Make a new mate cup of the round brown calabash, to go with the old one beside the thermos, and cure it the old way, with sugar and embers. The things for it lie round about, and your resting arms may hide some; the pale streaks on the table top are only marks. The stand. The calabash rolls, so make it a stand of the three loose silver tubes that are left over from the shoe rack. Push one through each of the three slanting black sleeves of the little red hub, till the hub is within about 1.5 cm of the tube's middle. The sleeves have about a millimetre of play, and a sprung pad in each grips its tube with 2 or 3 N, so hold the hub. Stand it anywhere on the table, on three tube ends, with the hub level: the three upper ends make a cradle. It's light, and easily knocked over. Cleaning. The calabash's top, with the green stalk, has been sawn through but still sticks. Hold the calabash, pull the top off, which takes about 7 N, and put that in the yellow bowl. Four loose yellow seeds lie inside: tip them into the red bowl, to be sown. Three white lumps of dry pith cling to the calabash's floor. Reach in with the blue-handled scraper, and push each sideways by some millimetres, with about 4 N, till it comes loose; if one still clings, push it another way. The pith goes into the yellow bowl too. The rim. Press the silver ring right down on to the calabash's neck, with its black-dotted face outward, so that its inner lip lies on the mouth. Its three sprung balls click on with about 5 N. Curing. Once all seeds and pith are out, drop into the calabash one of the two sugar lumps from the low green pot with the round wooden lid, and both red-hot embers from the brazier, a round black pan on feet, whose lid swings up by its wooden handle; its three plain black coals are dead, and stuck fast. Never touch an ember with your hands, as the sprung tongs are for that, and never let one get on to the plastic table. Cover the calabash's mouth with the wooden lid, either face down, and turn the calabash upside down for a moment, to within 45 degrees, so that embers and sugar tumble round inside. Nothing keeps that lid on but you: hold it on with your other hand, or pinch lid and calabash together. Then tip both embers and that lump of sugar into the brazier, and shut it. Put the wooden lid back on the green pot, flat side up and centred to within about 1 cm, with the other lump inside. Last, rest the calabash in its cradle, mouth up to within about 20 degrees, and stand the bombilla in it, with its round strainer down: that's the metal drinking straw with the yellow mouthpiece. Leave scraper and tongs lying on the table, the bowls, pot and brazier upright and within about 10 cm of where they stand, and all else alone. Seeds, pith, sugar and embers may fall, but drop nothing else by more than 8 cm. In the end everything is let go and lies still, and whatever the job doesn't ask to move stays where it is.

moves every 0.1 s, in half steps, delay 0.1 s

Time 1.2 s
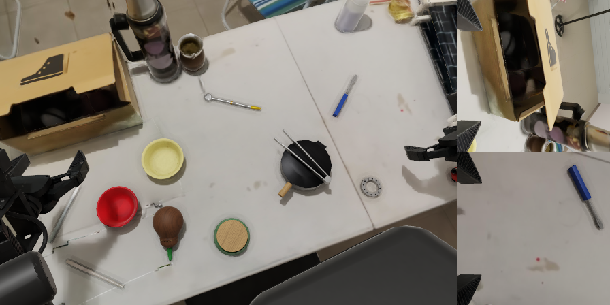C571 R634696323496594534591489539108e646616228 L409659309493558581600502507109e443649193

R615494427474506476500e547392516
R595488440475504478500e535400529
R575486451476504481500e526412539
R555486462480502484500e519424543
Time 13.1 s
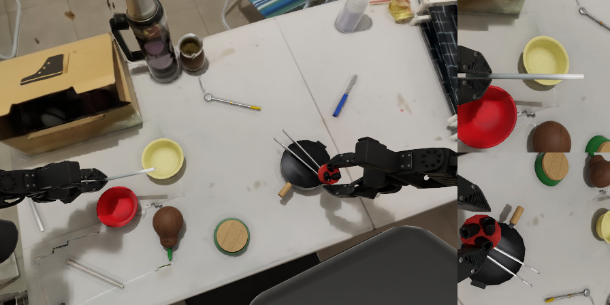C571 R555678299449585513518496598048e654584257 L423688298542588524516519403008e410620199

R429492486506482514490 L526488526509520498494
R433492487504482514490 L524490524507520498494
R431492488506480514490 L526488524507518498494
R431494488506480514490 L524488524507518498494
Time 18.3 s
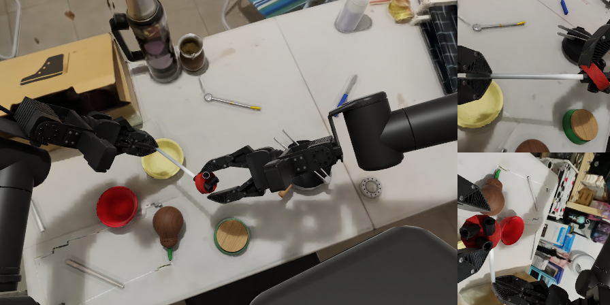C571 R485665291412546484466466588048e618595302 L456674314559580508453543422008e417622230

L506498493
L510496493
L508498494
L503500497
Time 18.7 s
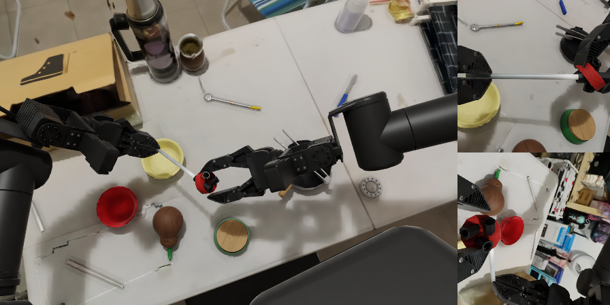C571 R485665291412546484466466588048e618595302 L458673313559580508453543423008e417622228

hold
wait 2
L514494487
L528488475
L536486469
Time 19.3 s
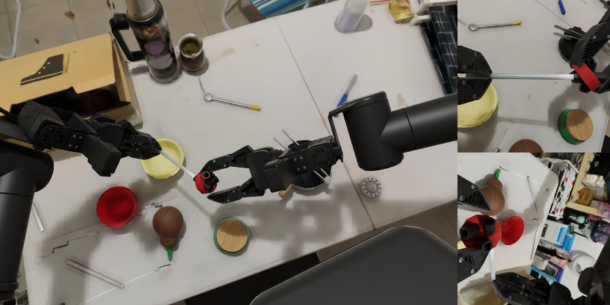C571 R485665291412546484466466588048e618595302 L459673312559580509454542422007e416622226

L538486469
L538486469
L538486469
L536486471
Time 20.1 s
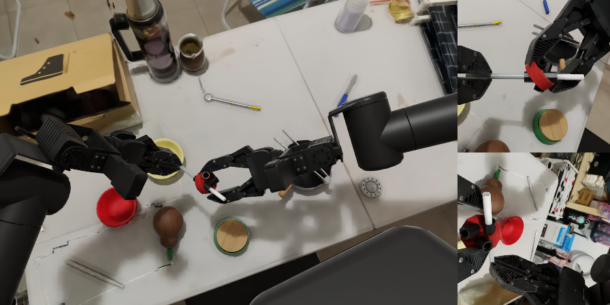C571 R485665291412546484466466588048e618595303 L472668301559580508453543422007e412621216

L511496491
L512494489
L511496491
L511496491
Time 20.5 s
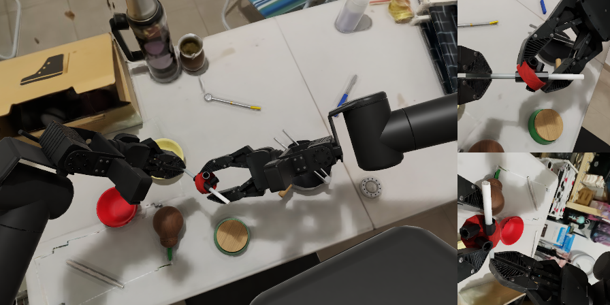C571 R485665291412546484466466588048e618595303 L474667300559580508454543422008e412621215

L511496491
L509496492
L503498497
hold
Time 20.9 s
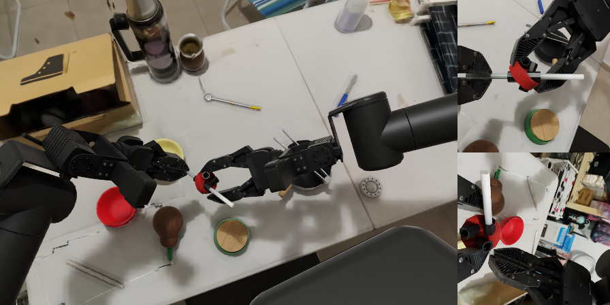C571 R485665291412546484466466588048e618595303 L476666298559580508453543422008e412621214

hold
hold
L500500500500502500524
L500500500500502500524
L500500500500500500519
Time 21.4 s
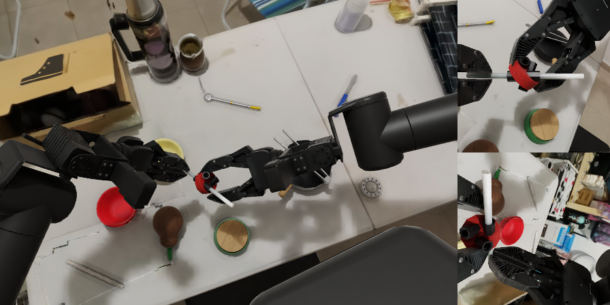C571 R485665291412546484466466588048e618595303 L476666298559580508453543423023e412621213

L502500501502500501507
hold
hold
hold
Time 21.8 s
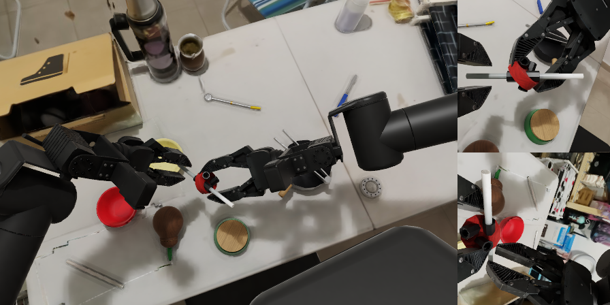C571 R485665291412546484466466588048e618595303 L476666298559580509453543423029e411621213

hold
L469496506
L440492512499500502500
L430490517499496504500
L437502501498496508511
L435514481497496512511
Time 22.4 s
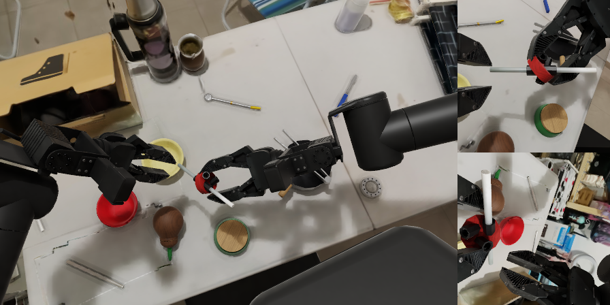C571 R485665291412546484466466588048e618595303 L466666299558581508453542422030e410619213

L442518477497496512508
L449524468497494512500
L451532461497494512500
L451534454494494513500
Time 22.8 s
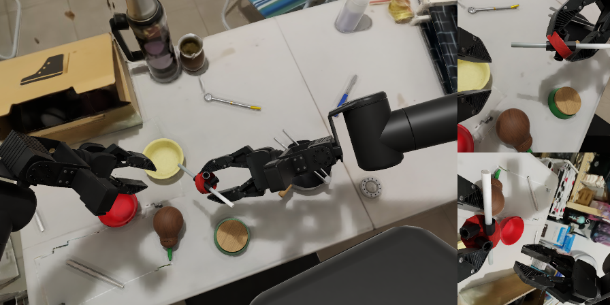C571 R485665291412546484466466588048e618595303 L454670294550586509452536420039e407615208

L470522468495496509500
L469522470497498510500
L459528463497496512500
L449534454496494513500
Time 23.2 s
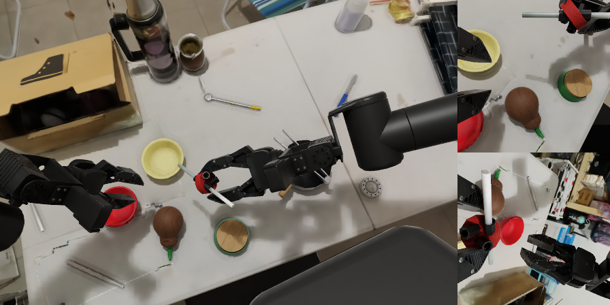C571 R485665291412546484466466588048e618595303 L446675287543590508452531418039e405610201

L469522470498496508500
L470522468495496509500
L459528463497496512500
L449534454494496513500
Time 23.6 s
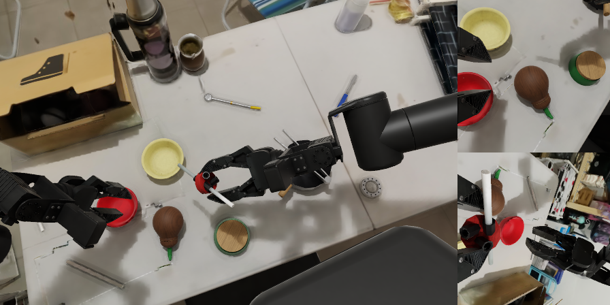C571 R485665291412546484466466588048e618595303 L437681279535593508453525415039e403605195

L470524468495498509500
L470524468495496509500
L460530459497494512500
L450534450494494513500
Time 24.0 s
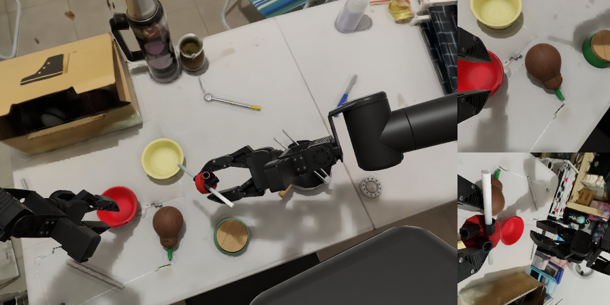C571 R485665291412546484466466588048e618595303 L429686273527596507454519413039e402599191

L471524464495498509500
L470524468495496509500
L459530461497496512500
L449536452494494513500
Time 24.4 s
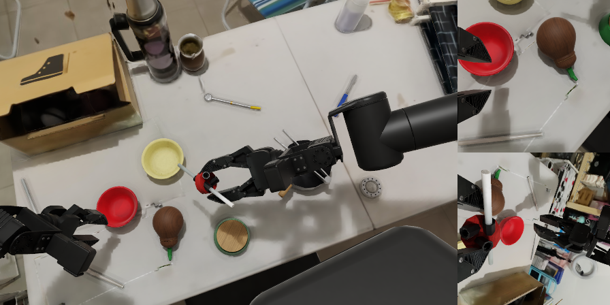C571 R485665291412546484466466588048e618595303 L422690267521598506455515412039e402595188

L470524466495496509500
L470522466495496509500
L460528459495496511500
L453534453494494513500
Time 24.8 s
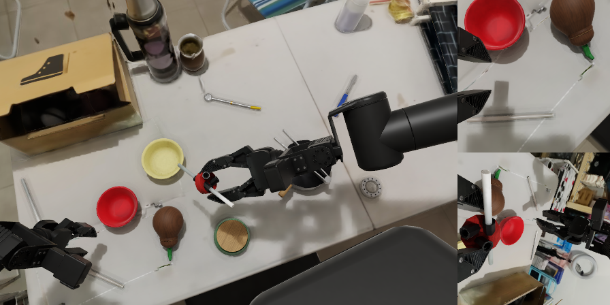C571 R485665291412546484466466588048e618595303 L414696260513599504456509410039e402590186

L468524466496496507500
L473520471496496507500
L472518475498496508500
L476518474498498508500
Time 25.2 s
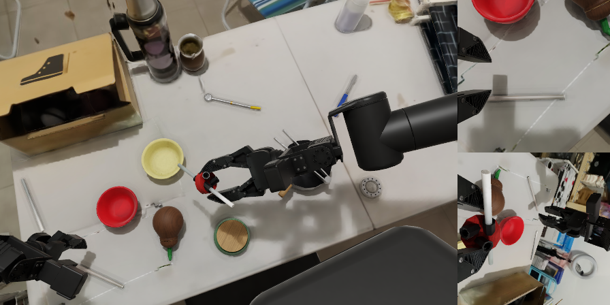C571 R485665291412546484466466588048e618595303 L407700254506600502459504409039e402587184

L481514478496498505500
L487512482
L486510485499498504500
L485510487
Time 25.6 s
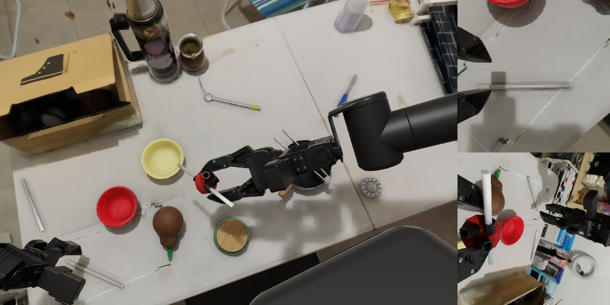C571 R485665291412546484466466588048e618595303 L403703250502600501460502408039e402586184

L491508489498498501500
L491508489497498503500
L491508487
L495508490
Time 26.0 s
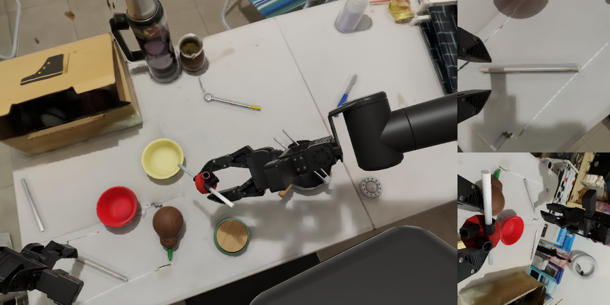C571 R485665291412546484466466588048e618595303 L401704248500600500461500408039e402586184

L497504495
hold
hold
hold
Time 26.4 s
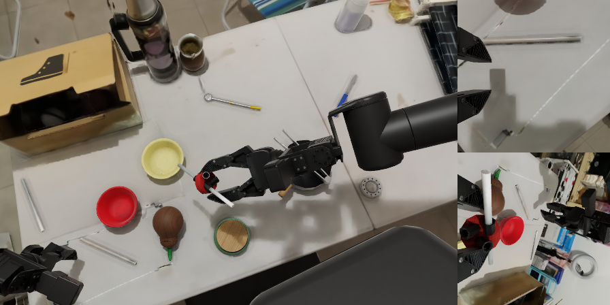C571 R485665291412546484466466588048e618595303 L401704248500600500461500408039e402586184

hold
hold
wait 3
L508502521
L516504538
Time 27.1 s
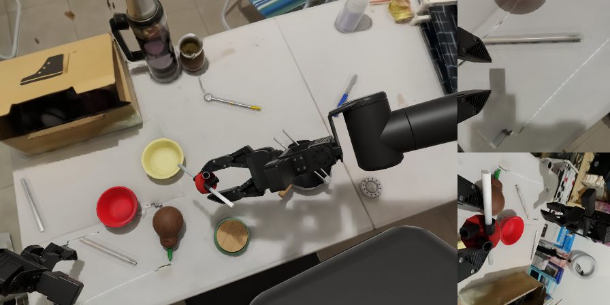C571 R485665291412546484466466588048e618595303 L401705248500600498461498408039e402587184

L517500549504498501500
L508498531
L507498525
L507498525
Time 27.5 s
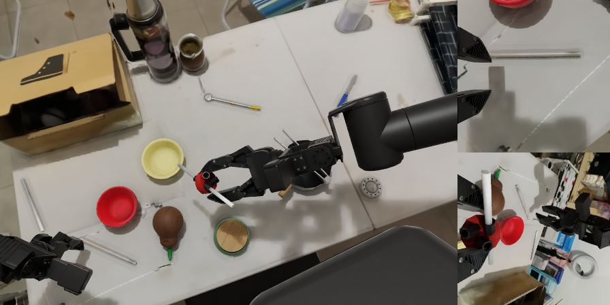C571 R485665291412546484466466588048e618595303 L404706253500600499461499408039e402593185

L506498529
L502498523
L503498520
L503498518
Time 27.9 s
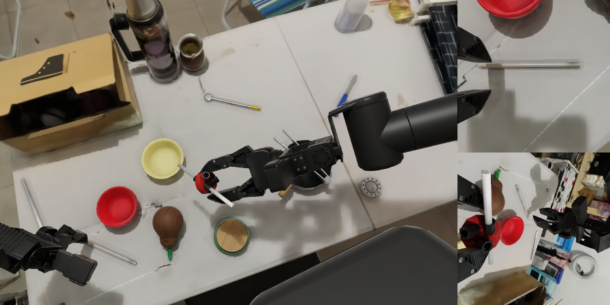C571 R485665291412546484466466588048e618595303 L406706257500600499461499408039e402596187

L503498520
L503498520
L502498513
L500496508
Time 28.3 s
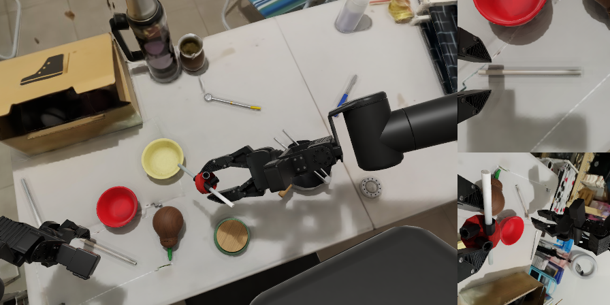C571 R485665291412546484466466588048e618595303 L407706260500600500461500408039e403599188

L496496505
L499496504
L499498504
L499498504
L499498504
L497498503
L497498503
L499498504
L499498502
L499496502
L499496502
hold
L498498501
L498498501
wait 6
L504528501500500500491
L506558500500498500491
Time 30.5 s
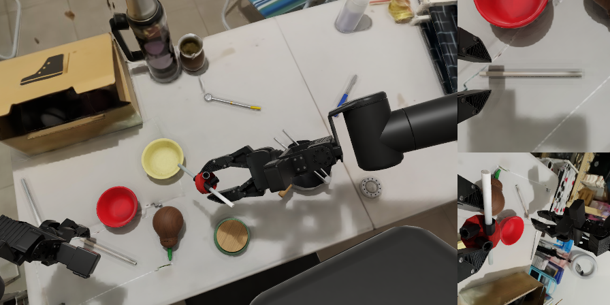C571 R485665291412546484466466588048e618595303 L406707261499600500461500408039e403600188

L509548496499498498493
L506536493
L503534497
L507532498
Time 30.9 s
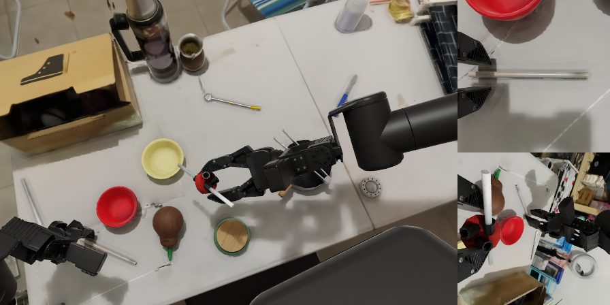C571 R485665291412546484466466588048e618595303 L407716261499600500462500407031e404605190

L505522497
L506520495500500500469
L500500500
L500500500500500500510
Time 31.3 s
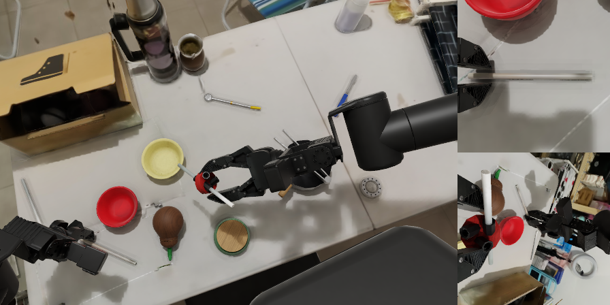C571 R485665291412546484466466588048e618595303 L406715262499600501462500407007e404606190

L501506498500500500524
L501506498500500500520
L502504499500500500508
L503504497500500500512
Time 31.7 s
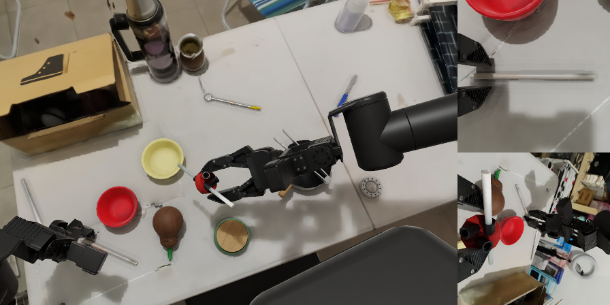C571 R485665291412546484466466588048e618595303 L406715262498600501462501408030e404606190

L503504497498500499510
L503504497498500499507
L503504497
L504502499
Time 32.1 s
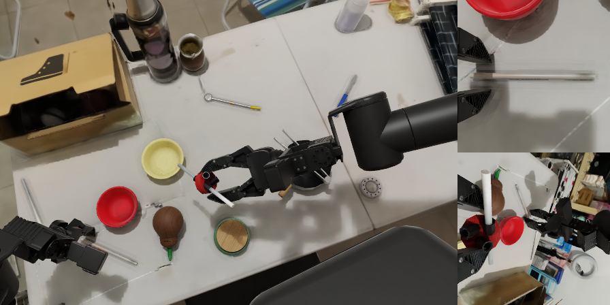C571 R485665291412546484466466588048e618595303 L406716262498600501462500407039e404606190

L502502499
L504502499
L510472493
L517440486
L509456490
L506488495
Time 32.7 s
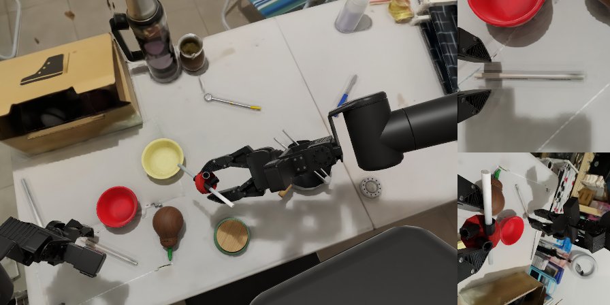C571 R485665291412546484466466588048e618595303 L407709261499600501462501407039e403601188

L504504495
L504504495
L504504495
L503502497
L501502496
L503502497
L503502497
L501502496
L501504496
L501504496
L501502496
L501502496
L501504496
L501504496
L501502496
L501502496
L501504496
L501504496
L501502496
L501502496
L501504496
L501504496
L501502496
L499508498496500491500
L496514499492500483500
L493510504493500488500
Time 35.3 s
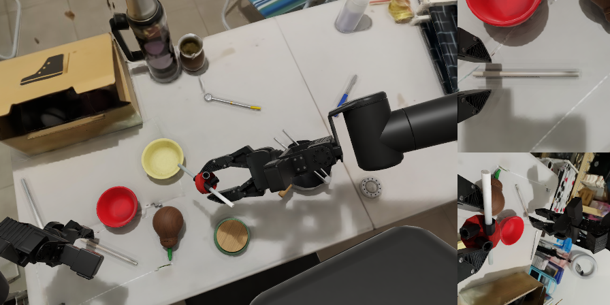C571 R485665291412546484466466588048e618595303 L408709260505600498462500408039e403602189

L494508507495500488500
L494510505494500484500
L493510504496498486500
L494504505497498495500
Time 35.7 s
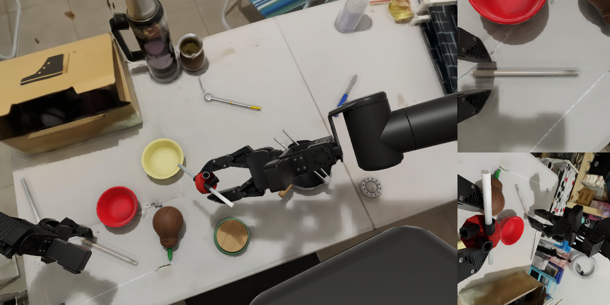C571 R485665291412546484466466588048e618595303 L406711261514599494462500408039e404607192

hold
L504502501
L504504499
L504504499
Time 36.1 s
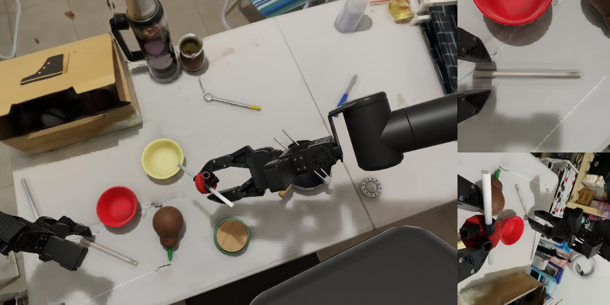C571 R485665291412546484466466588048e618595303 L406711261514599494462500408039e405608194

hold
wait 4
L501508498501500498491
L502518499501500498491
L502522499500500500493
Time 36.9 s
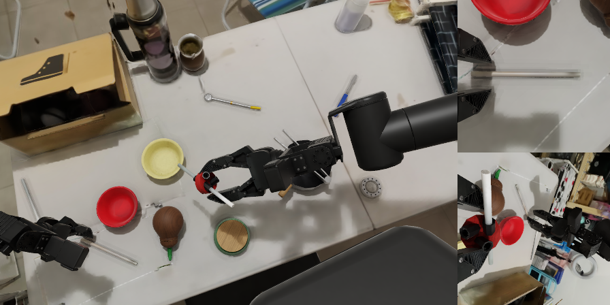C571 R485665291412546484466466588048e618595303 L407712261515599494462500408035e405609194

L504522499
L502516499
L502514499
L502508499500500500469
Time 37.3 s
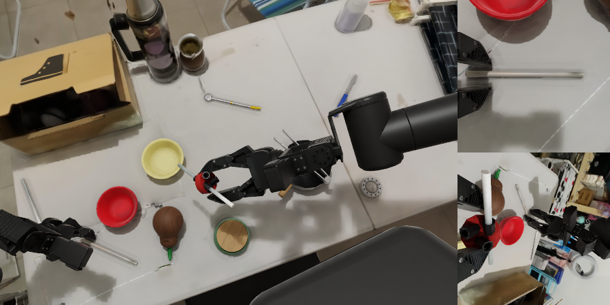C571 R485665291412546484466466588048e618595303 L407715261515599494462500408031e406611195

L502508499500500500469
L503504497500500500478
L502504494500500500494
L502504494500500500494
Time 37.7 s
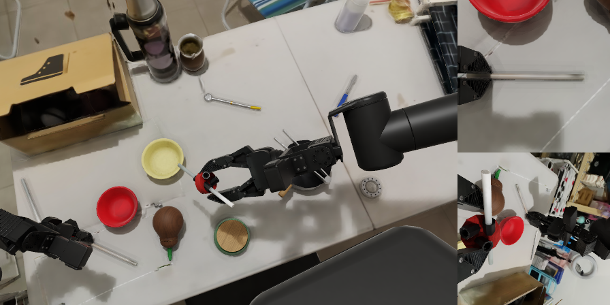C571 R485665291412546484466466588048e618595303 L407715261515599494462501408008e405610195

L502504494500500500494
L502460494
L502414494
L496434499
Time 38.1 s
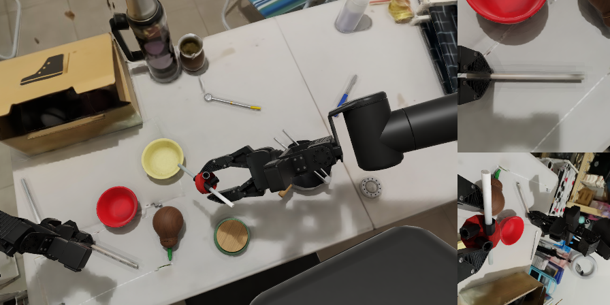C571 R485665291412546484466466588048e618595303 L408710260515599494462500407008e405608193

L498478501
hold
hold
hold
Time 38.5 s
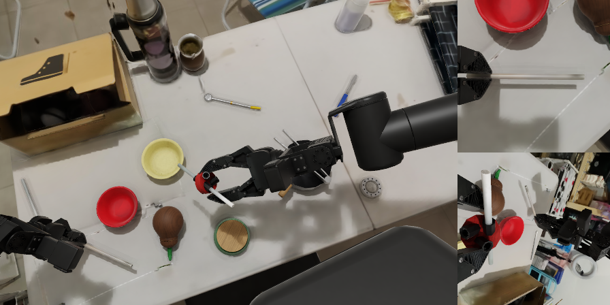C571 R485665291412546484466466588048e618595303 L407704261515599495462501408008e403603191

R499498502504500501490e500498500
R496492507512496503490e497494503
R491482510519492508490e494488507
R485470514528488510490e489480509
R485464516536484513490e488474511
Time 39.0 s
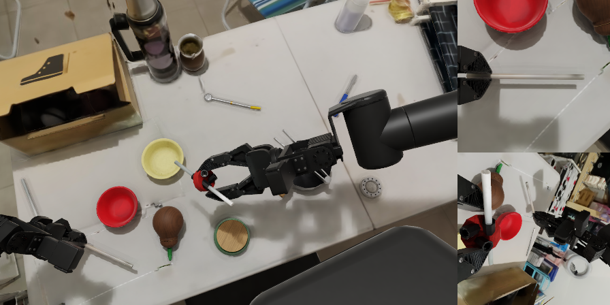C571 R484662292411543486464453581048e617593304 L407704261515599495462501408008e403603191

R485456516543480517490e486468513
R488456511549476516490e483462514
R493456504552470515490e483456514
R499458496554466516490e482452511
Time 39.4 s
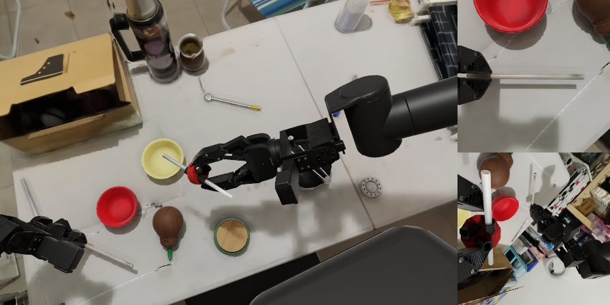C571 R481653293409537483459425552048e614586306 L407704261515599495462501408007e403603191

R509466492556462514490e482448511
R518478487557460510490e483444508
R529488488556458508490e484442506
R541500489553456503490e485440502
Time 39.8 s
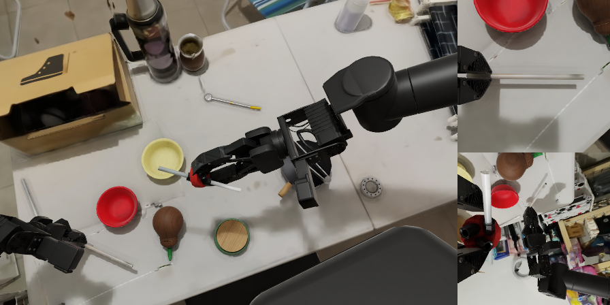C571 R484648290411537473458410512048e611577307 L407704261515599495462501408007e403603191

R553512497551456498490e485440500
R560520507547458495490e487442496
R566526517544462492490e490446493
R570528525541466489490e492448491
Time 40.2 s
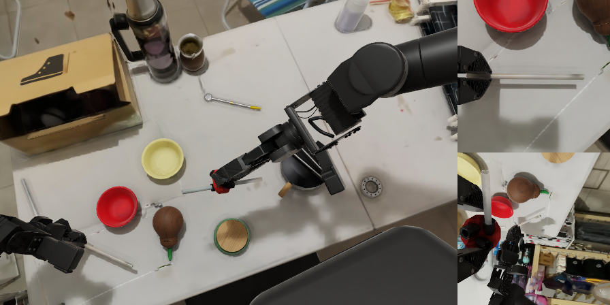C571 R497652289425552460462416462048e608565307 L407704261515599495462501408007e403603191

R570526531537470488490e493454490
R563522535531474488490e495460490
R554516535524480488490e494468492
R540512528517486490490e496476493
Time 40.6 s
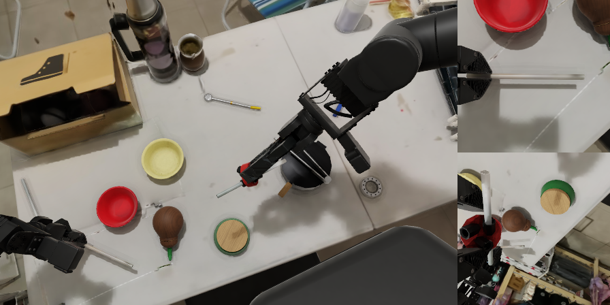C571 R511657294438567459465430438048e607558306 L407704261515599495462501408007e403603191

R524506519510492495490e497486495
R509502511e499494498
R503500505
hold
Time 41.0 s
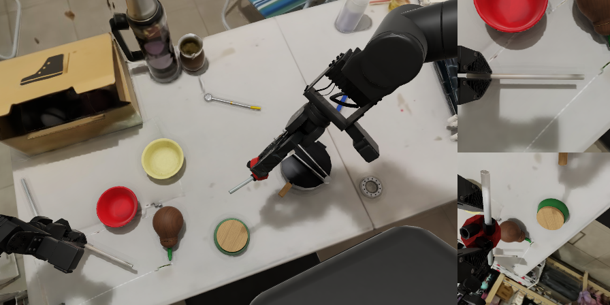C571 R514658296441570460466433434048e607555305 L407704261515599495462501408007e403603192

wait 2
L528478525502500492494
L554454549506502485494
L561452563513504485494
L555464555510502488494
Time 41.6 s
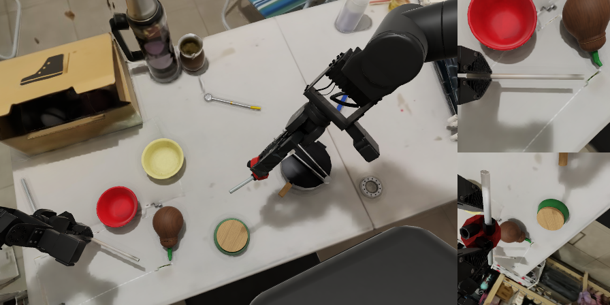C571 R514658296441570460466433434048e607555305 L415698267522598498461507408007e403604193

L551472548507502490494
L552474551510502488494
L551476552510502486494
L552478551508502488494
